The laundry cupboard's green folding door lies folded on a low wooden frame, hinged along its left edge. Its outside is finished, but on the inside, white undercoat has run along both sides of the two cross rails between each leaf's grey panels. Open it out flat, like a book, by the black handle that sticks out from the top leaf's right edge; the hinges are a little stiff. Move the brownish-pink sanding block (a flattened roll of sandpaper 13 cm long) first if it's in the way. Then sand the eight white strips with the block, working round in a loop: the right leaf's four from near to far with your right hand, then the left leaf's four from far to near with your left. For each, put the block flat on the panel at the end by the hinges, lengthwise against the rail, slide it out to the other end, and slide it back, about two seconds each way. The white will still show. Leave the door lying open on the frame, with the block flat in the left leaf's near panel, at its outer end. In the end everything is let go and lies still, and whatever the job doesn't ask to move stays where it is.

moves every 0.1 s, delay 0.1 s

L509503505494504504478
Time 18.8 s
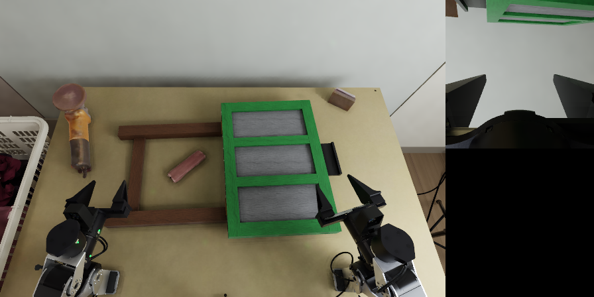C563 R573661311471513595404501471088 L424670312509523597401516505088

L518507509488508507478
L529513514480513511488
L535518517475517514500
L539520520472518516500
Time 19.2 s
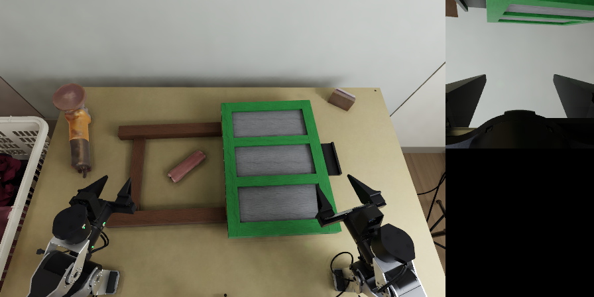C563 R573661311471513595404501471088 L431671316517538591401507515067

L541521522470519517500
L543523522469520518500
L544524522468520518500
L544523522468520518500
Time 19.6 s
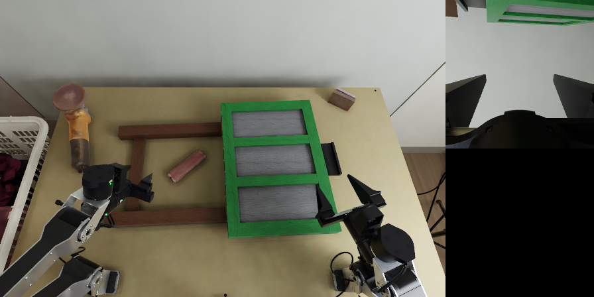C563 R573661311471513595404501471088 L445675323525568569407496537067

L544522522469520518500
L544521523470519518500
L543521523471518517500
L539529521475516515500
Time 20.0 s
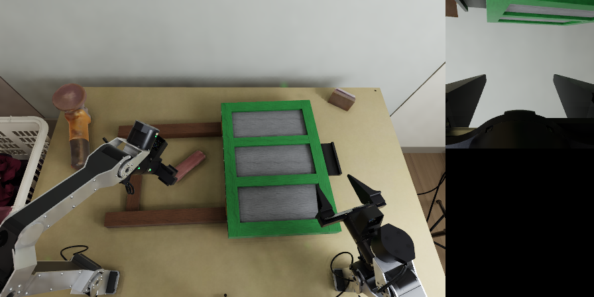C563 R573661311471513595404501471088 L460680331519593533422494562067

L535537519478514513500
L522542511486507508500
L511542505493502504500
L503535500496500502500
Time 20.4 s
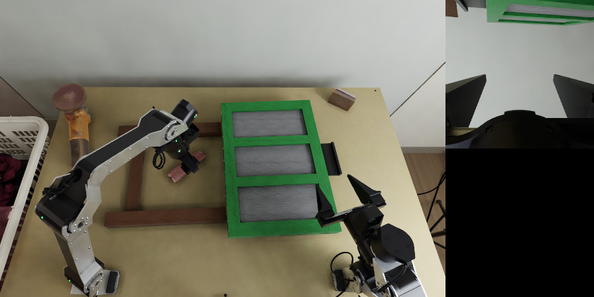C563 R573661311471513595404501471088 L471692338509599509433499574067

L502528500
L501516499
L501508497
L501502498
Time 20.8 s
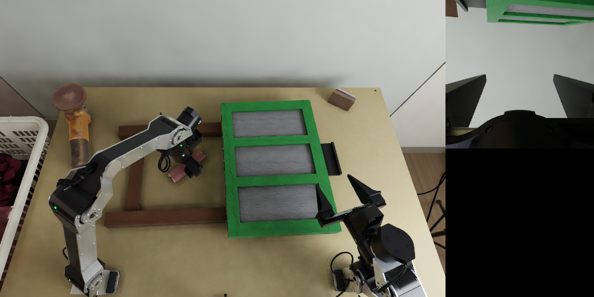C563 R573661311471513595404501471088 L472700338507599507433500574067

hold
hold
hold
R500500500500500500462 L501500499500500499460
R500500500500500500462 L501500499500500499460
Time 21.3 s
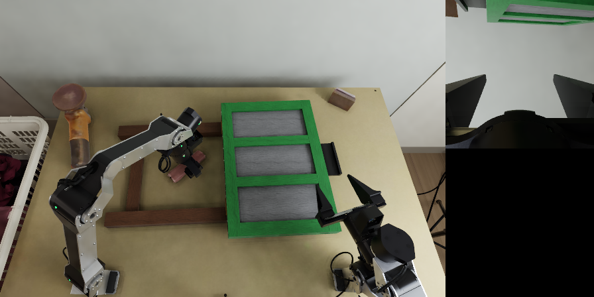C563 R573661311471513595404501471081 L472701338508599507433500574060

R500500500500500500476 L500500499500500500460
R500500500500500500494 L500500500500500500462
L500500500500500500462
L500500500500500500462
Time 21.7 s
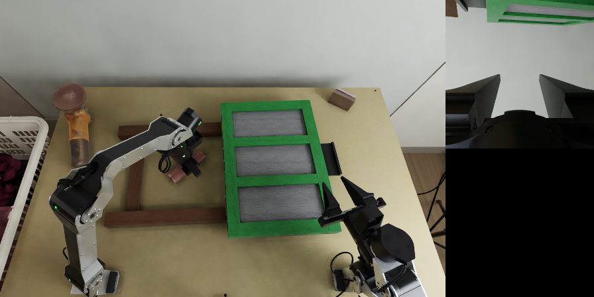C563 R573661311471513595404501471051 L472701338508599507433500574038

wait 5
L500491499
L500483497
R503504502496500504500 L499468487500503500490
R507507504492501508500 L500455481502505499490
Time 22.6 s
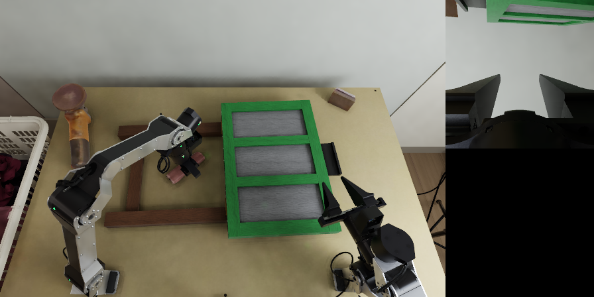C563 R572661311470513595405500470051 L471698336507600505433501575038

R515513507485503513500 L499457465502509499490
R519518509480503518500 L499465452502513498490
R524521512477505520500 L495479439501516499490
R525523512476505521500 L494487434501518499490
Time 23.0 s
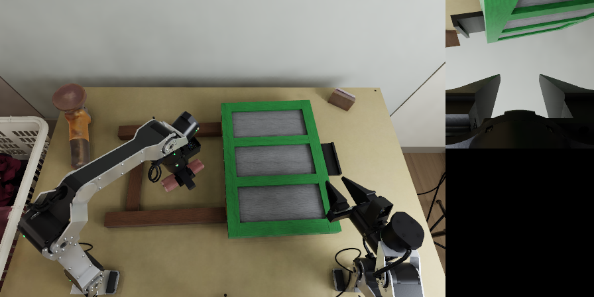C563 R577666313466525591407475473051 L471686321508600505444501583038

R524523512475504522500 L494491432501519499490
R523524512474504523500 L495493432501519499490
R521523512474504523500 L495495432501519498490
R520523511474503523500 L494496431501519498490
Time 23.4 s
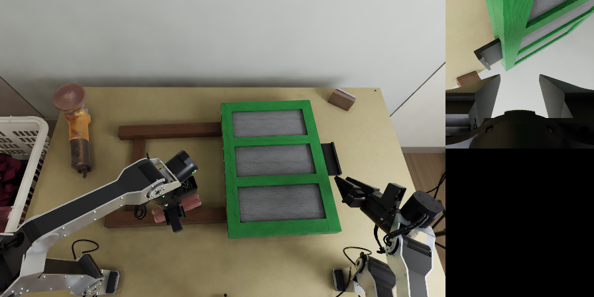C563 R585673317460541582419443489051 L470684295509600502466501594038

R519523509474502524500 L493498434501518499490
R519522509474503524500 L494499437501518499490
R517521510474503524500 L495504444501517499490
R515521511475502524500 L495508450501516499490
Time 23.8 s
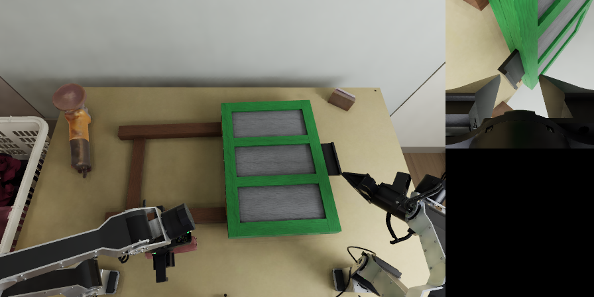C563 R592681320448552567440421514051 L468684270510600499488502599038

R505521515483502517500 L496516463501512499490
R495521518490501510500 L497521473501509499490
R485518516496499504500 L497526485501505500490
R482516514 L498528493
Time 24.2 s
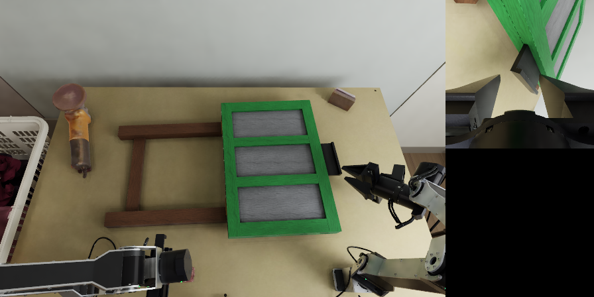C563 R593687327439553559457415531051 L467691256511599498502502600038

R483514512 L499526499
R485513510 L498524500
R491509505 L498515500
R496505501 L498506501
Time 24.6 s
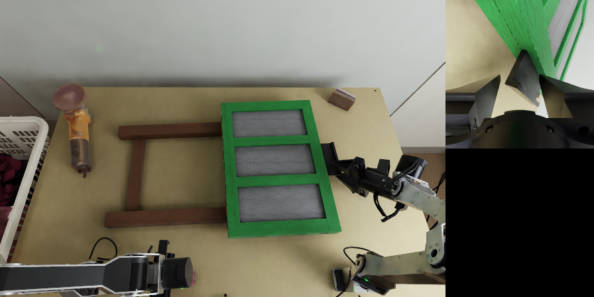C563 R587691332438552558457415531051 L467700254511599498503501600038

R499503500
hold
hold
hold
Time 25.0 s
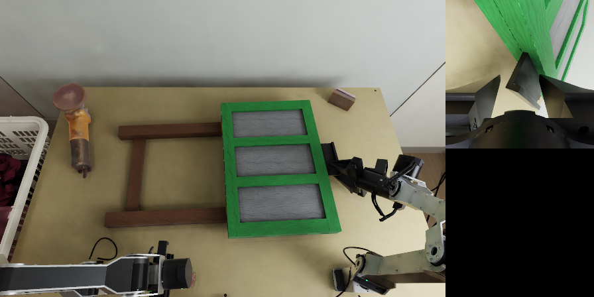C563 R586692332438553558457415531051 L466701254510599498503501600038

hold
hold
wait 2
R500500500500500500478 L501500500500500500520
R500500500500500500478 L500500500500500500520
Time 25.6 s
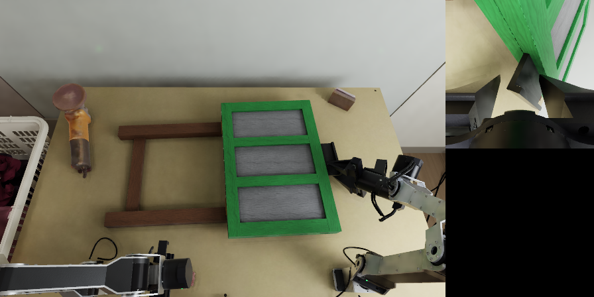C563 R586692332438553558457415532046 L466701255510599499503501600039

R500500500500500500488 L500500500500500500517
hold
hold
hold
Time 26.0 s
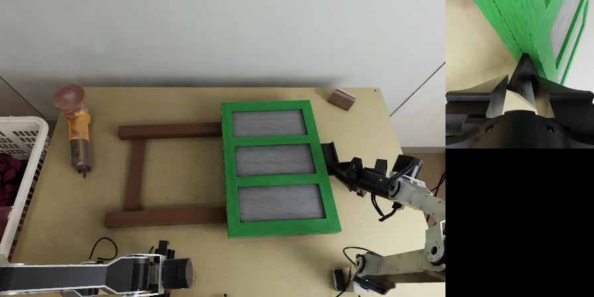C563 R586692332438552558458415531030 L466701255510599499503501600057

hold
R501488499501500498500 L499491500
R501477499502500497500 L500482500
R499455500506500494500 L502463504501497497500
R496437503510500492500 L503449508502495495500
R488420505515498491500 L504443522506488487500
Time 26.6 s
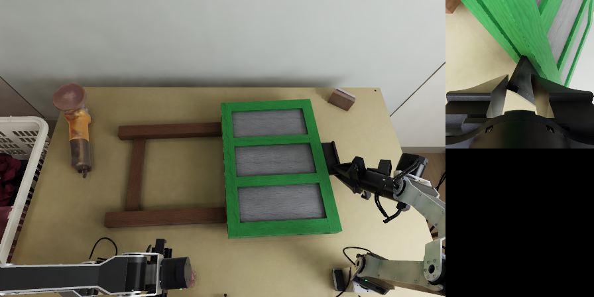C563 R587687329442559557454419537030 L465692255509600500502500600057

R483415505517497491500 L504443535510481482500
R476413504519497491500 L501446541512477480500
R471414503519497491500 L501448542512476479500
R464416501519496491500 L499449542511476479500
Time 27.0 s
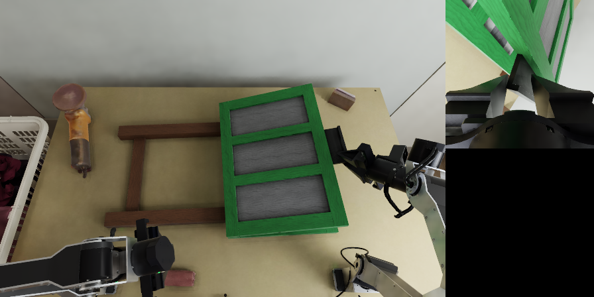C563 R582663329452561563444423531030 L467672269527594518475489596057

R459418499518495491500 L498450543512476479500
R453421497518494492500 L497450542512476479500
R449424496517494493500 L496450541512476480500
R443430496516494494500 L495450540512476480500
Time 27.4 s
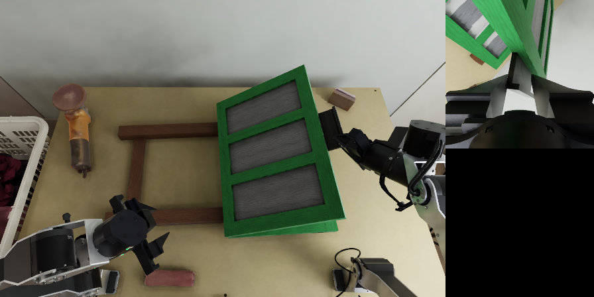C563 R570640330463559572432430522030 L466653285541580544442485580057

R440435496515495495500 L494450538512476480500
R436443496514495495500 L492451537512476481500
R433448496513495495500 L491451536512477481500
R429455496512495496500 L490452535512477481500
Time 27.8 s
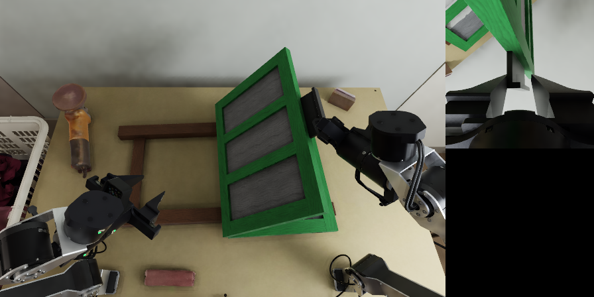C563 R551620328471551581423438512030 L463634300540559570416493554057

R427462497511496496500 L489453534511477482500
R425469497510497495500 L489454533511477482500
R425476498510497495500 L489454533511476482500
R425483498509498495500 L489456532511477482500
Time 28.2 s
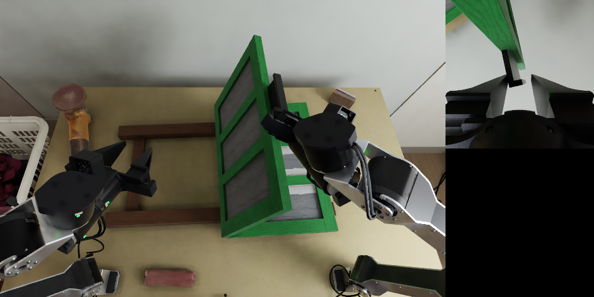C563 R527607327476541588416446503030 L458614313526536590403511523057

R427489498509499495500 L490457532511478483500
R439496498506498495500 L492467526508483487500
R453501499504498496500 L495476521506487491500
R474502500502498498500 L498489512503493496500
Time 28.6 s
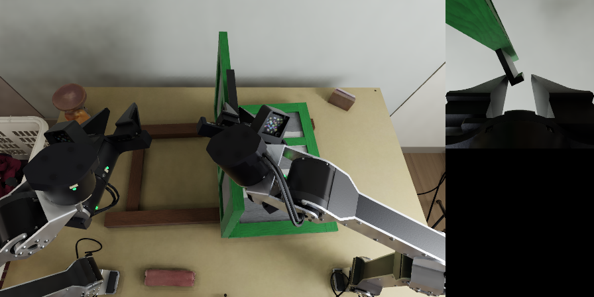C563 R504603326480533592412452498030 L454599324506519598405531500057

R487503500 L501497505
R494502500
R495501499
R495501499
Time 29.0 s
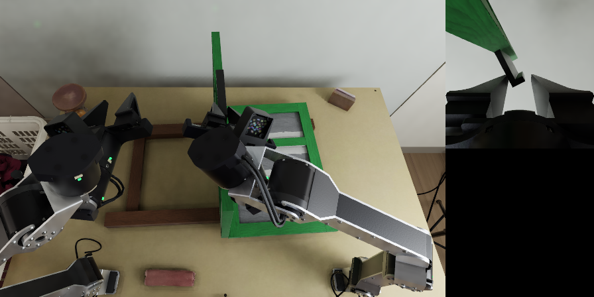C563 R501603326480532593412453497030 L454597326503518598406533497057

R495501499
R496501499
R497501499
R498501499
hold
